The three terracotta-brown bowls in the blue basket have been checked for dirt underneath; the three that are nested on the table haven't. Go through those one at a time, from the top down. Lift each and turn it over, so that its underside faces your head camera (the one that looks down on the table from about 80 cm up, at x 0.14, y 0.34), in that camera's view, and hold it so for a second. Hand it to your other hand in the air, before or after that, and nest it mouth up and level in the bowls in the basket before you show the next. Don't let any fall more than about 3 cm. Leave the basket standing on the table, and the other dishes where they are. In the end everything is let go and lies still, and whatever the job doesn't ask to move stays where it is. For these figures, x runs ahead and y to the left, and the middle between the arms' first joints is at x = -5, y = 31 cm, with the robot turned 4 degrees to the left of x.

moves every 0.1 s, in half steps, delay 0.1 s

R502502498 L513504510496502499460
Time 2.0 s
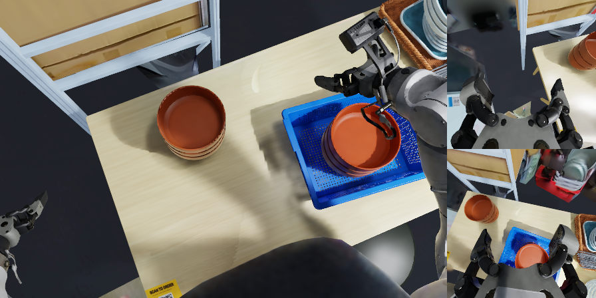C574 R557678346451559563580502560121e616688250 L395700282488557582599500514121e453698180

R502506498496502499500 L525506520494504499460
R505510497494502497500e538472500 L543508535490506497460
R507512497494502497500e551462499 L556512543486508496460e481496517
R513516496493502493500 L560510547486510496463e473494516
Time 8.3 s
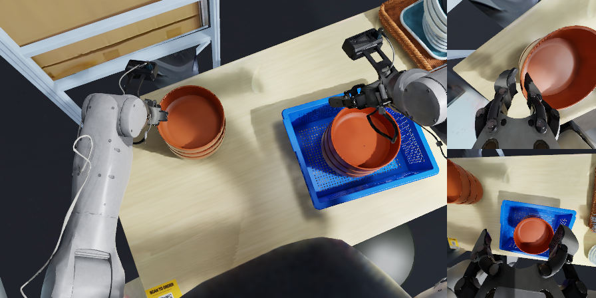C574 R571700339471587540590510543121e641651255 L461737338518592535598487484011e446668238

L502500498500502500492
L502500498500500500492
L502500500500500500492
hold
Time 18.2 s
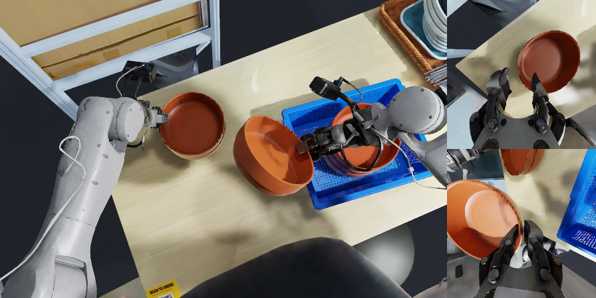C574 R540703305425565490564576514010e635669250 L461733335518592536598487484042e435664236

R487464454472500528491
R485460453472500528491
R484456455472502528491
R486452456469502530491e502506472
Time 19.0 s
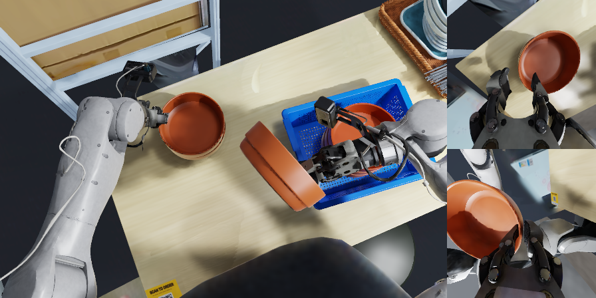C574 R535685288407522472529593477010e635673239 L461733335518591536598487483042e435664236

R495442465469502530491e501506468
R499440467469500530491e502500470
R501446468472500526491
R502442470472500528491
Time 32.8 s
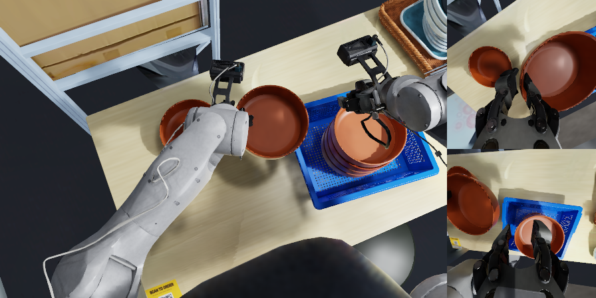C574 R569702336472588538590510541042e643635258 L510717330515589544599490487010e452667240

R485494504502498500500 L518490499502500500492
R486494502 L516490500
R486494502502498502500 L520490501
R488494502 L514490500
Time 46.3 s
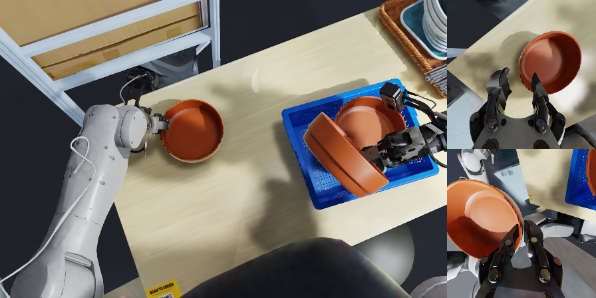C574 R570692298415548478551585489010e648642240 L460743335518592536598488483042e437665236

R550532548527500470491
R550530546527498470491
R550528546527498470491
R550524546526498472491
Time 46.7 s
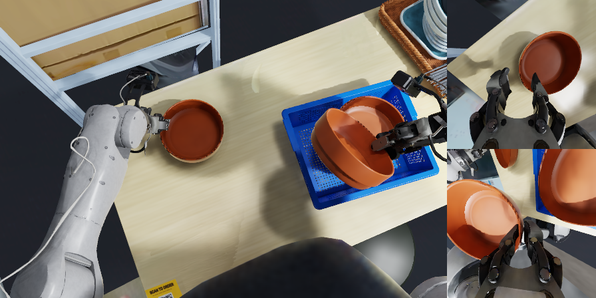C574 R580699307428569489569572505010e648641240 L460743335518592536598488483042e437665236

R550522546526498472491
R550520548527500470491
R548516545527500470491
R548514544527498470491
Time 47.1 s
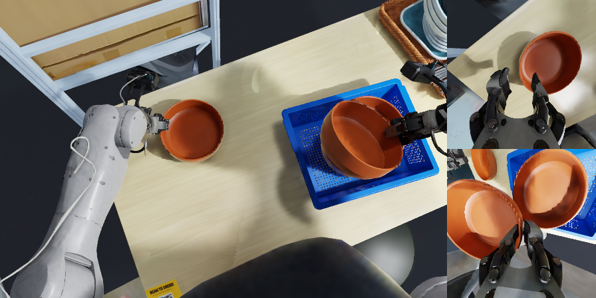C574 R590704316445584503583553518010e648641240 L460743335518592536598488483042e437665236

R548512544526498472491
R543508539524498473491
R529504524515500482491
R521502519512500486491
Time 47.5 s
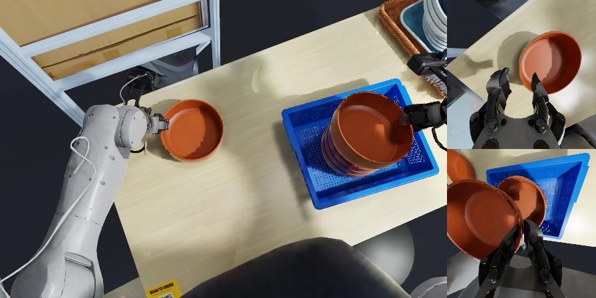C574 R599706324462591518591533527010e648641239 L460743335518592536598488483042e437665236

R525502522514500486491
R521502519512500486491e499512494
R518502515510500489491e499514496
R512500514509500493491
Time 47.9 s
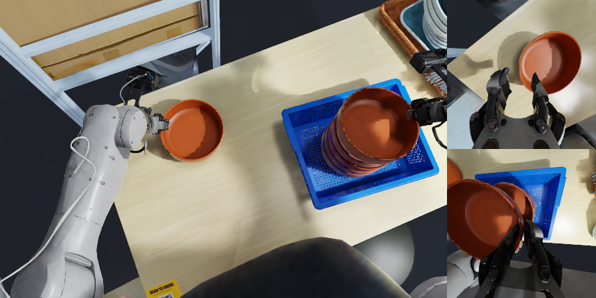C574 R604707328471592525593521529010e648641238 L460743335518592536598488483042e437665236

R512500514507500493491
R511500510505500493491
R511500510505500493491
R511500510507500493491
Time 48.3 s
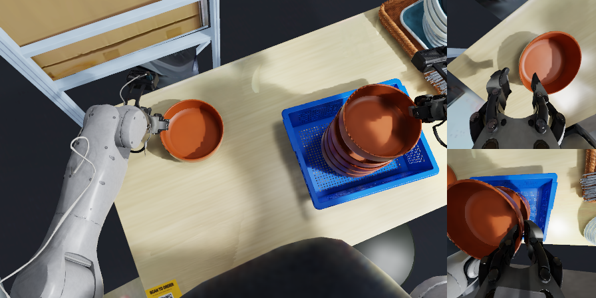C574 R606707330475592530594515530010e648642238 L460743335518592536598488483042e437665236

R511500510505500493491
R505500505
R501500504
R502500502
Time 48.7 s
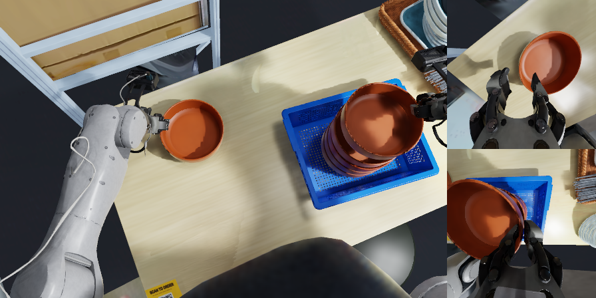C574 R607707331478592532594512531010e648642238 L460743335518592536598488483042e437665236

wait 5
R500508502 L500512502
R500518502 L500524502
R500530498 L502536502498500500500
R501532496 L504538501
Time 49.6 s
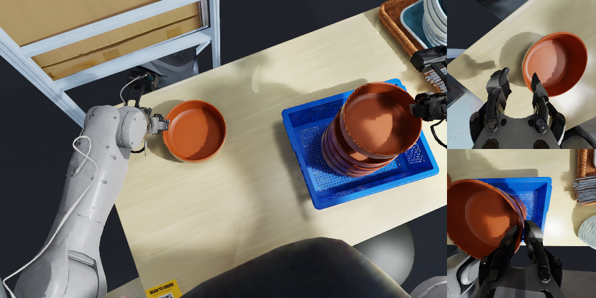C574 R607709332479592533595511531010e648642238 L460746335518592536598487483042e439665237

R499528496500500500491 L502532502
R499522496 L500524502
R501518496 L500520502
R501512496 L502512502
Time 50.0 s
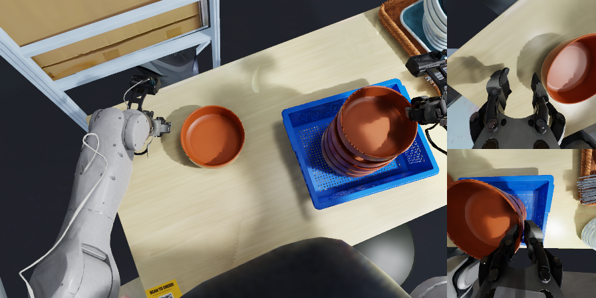C574 R607713332479592533595511531010e648642238 L460752335518592535598487483042e444665239

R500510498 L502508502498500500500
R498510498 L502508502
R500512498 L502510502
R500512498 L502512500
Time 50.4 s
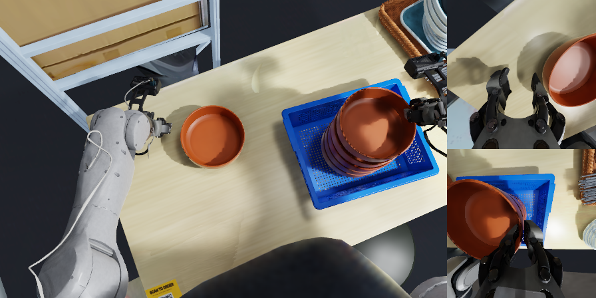C574 R607715332479592533595511530010e648642239 L460754336518592535598487483042e448664241

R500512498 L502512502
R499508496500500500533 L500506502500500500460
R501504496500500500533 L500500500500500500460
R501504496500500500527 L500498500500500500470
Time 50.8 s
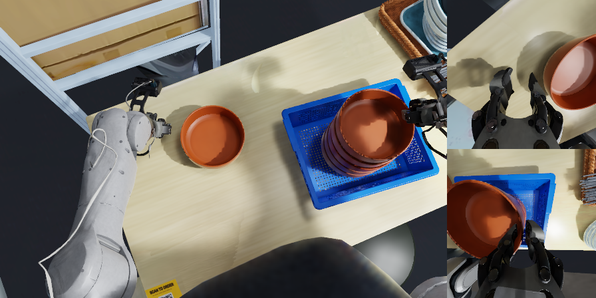C574 R607716332479592534595511531025e648641239 L461756336519592535598487483021e451664242

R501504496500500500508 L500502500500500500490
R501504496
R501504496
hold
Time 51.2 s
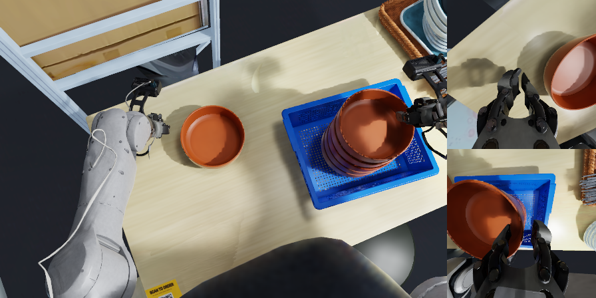C574 R607717332479592534595511531042e648641239 L460756336519592535598487483000e451664242

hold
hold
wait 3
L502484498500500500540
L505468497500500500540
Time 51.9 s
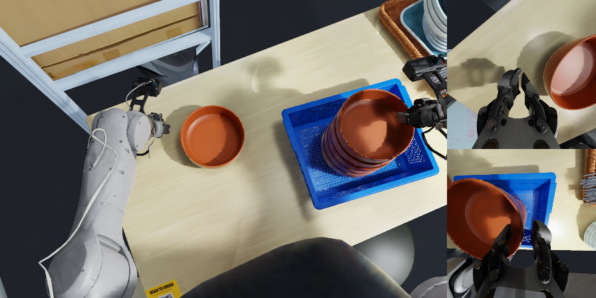C574 R607717332479592534595511531042e648642239 L461755336518592535598487483004e449664242

L513448492500498498534
L524436485500498498515
L546452478
L559474472
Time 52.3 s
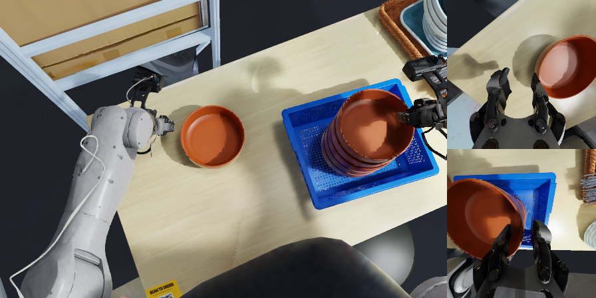C574 R607717332479592534595511531042e648642239 L464745334518592535598487484042e440666237

L542494476
L526512486
L518528488
L517538494
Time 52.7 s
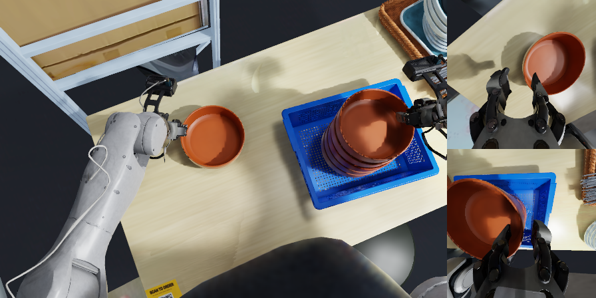C574 R607717332479592534595511531042e648642239 L472744331519592535598486483042e439668235

L510538499
L502532502
L502526500
L502522500
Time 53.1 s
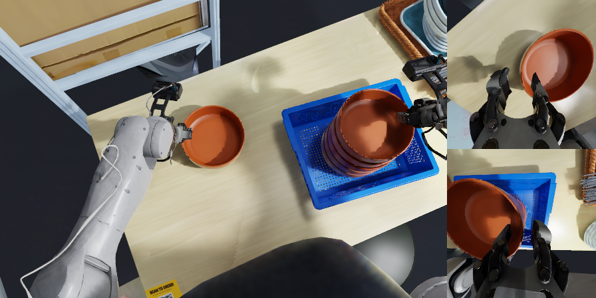C574 R607717332479592534595511531042e648642239 L474751331519592535598486483042e443670236

L502520500
L502518500
L500516500
L502516500
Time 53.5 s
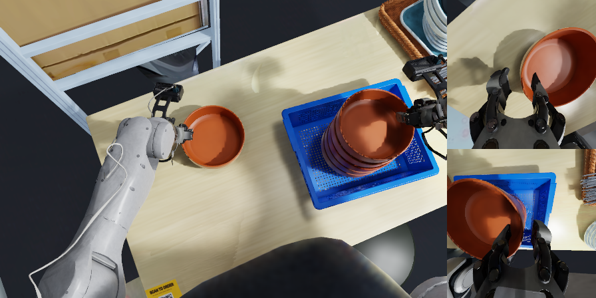C574 R607717332479592534595511531042e648642239 L474754332519592535598486484042e445670237

L502512500
L500506500500500502460
L498502500500500502460
L500500500500500500470
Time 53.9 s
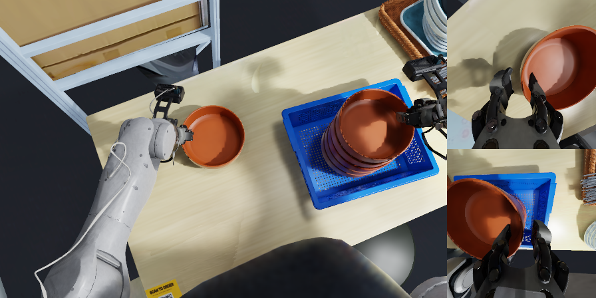C574 R607717332479592534595511531042e648642239 L475756332518592535598487483021e447670237

L498500500498500500490
L498500500498500500492
L500500500500498500492
L500500498500500500492
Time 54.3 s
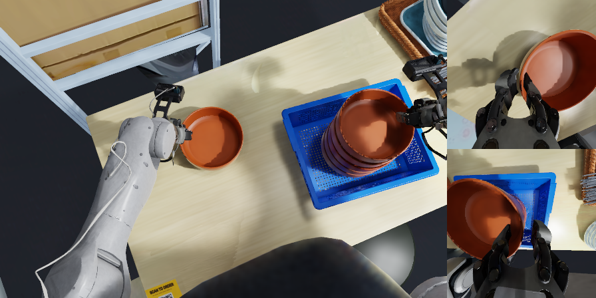C574 R607717332479592534595511531042e648642239 L474756332518592535598487483009e447669238

hold
hold
R500482500 L500484500
R500466500 L500466500
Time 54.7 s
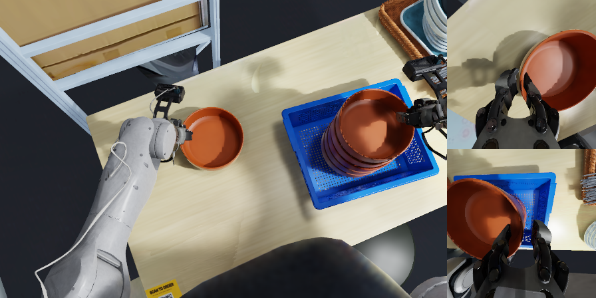C574 R607717331479592533595511531042e648642238 L475756331518592534598487483009e447669237

R491438505 L512438504
R483420506 L524420504504498499492
R462434511506496503500 L544424504506498499492
R448458512506494503500 L554438502506500499492
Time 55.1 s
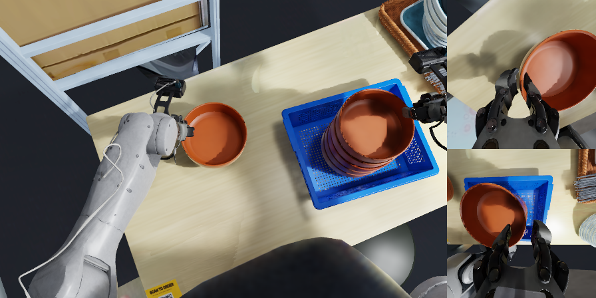C574 R606706331479592533595511531042e648642238 L477744331517592535598487484009e442669236

R440474507504494503500 L561446501506500501492
R459482506504494501500 L538466500
R456486508504494501500 L542466500504500499492
R444486510504496501500e494502527 L547460499504498501492
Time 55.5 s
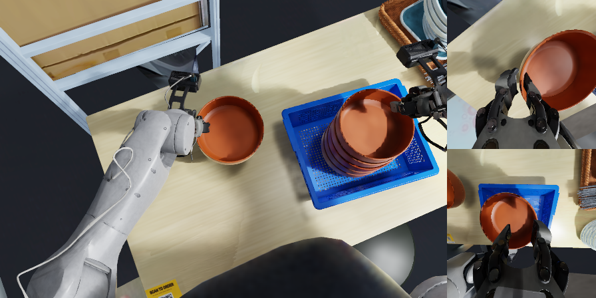C574 R597702333477591535594511533042e648641241 L486736331517591538598488485009e442668236

R428484508506492503500e493498533 L563446499
R450486507504494503500 L544462500504502501492e516504504
R453488505504494501500 L540464500506500501492e516506502
R445488506504494501500 L551460497
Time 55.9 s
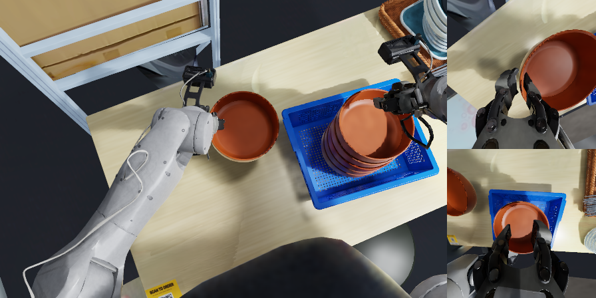C574 R587700334475590537593511536042e647640246 L494728331516590540598490485009e444667238

R430486506504492501500 L567446498506500499492
R453490505502494500500 L544462500
R453490503502494500500 L539466498
R453490505504496503500 L539466498504498501492
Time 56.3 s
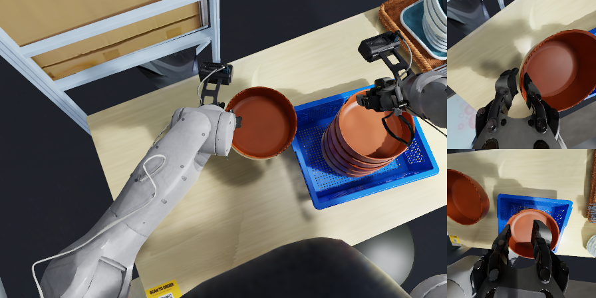C574 R578698335474589537591510539042e645638252 L504720331515589542598490486009e448667240

R449488505504494501500 L546458501506500499492
R459490502502494500500 L539468498
R465492501 L528474500
R480494501 L518484501
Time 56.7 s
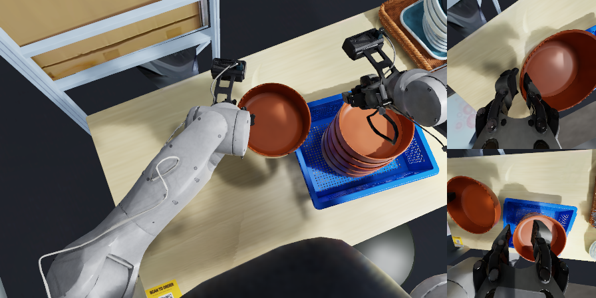C574 R570696336472588538590510542042e643635257 L511714330516588544599490486009e450665241

R484496500 L514488500504498501492
R484496502502498500500 L512488500
R482496501 L518486499
R484496500 L516486500
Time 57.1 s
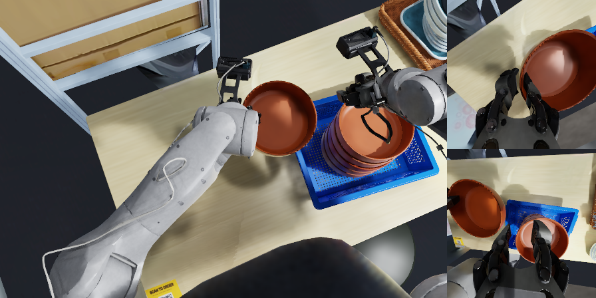C574 R567696337472588539590510542042e643634259 L513712330515588546599490487009e452664242

R486496498 L512488500
R486496498 L512490500
R486496500502498502500 L512490500
R488496500 L510492499e499486508
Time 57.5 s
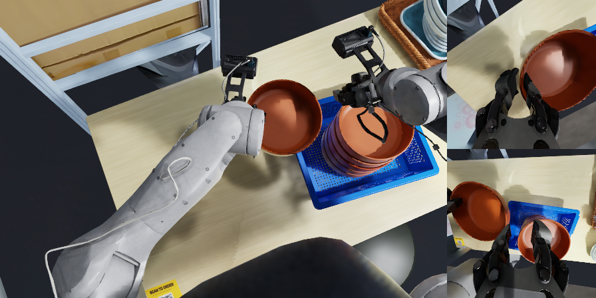C574 R565695337472588539590510542042e642634261 L515710330515588546599490487009e453663243

R492500497 L504496501e495488505
R494500497 L498498502
R496500497
R496500497
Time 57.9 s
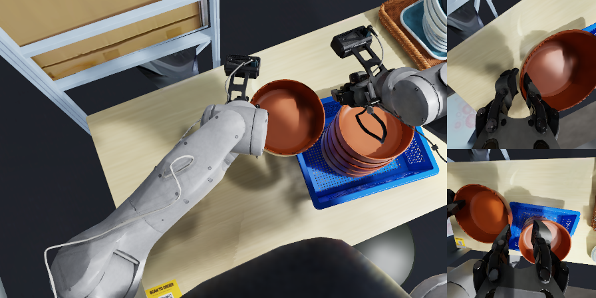C574 R564695337471587540590510543042e642633261 L516709330515588545599490487009e453662244

R496500497
hold
hold
hold
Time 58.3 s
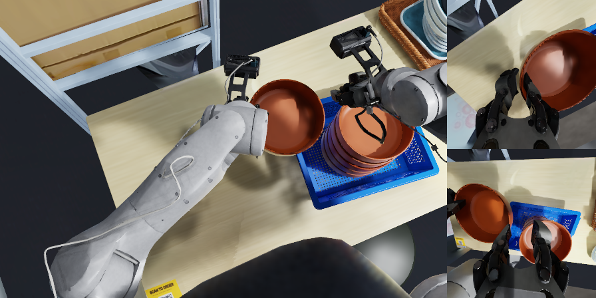C574 R564695337471587539590511543042e642633261 L516709330515588546599490487009e453662244

hold
R489504494
R477510491498498498500
R460522484
R454526483498498498500
R466522485
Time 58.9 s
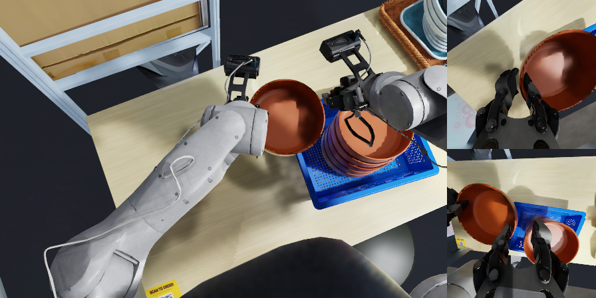C574 R559698335471588539590510543042e640632264 L516709330515588546599490487009e453662244

R481524495
R490530502
R493532503
R493526503
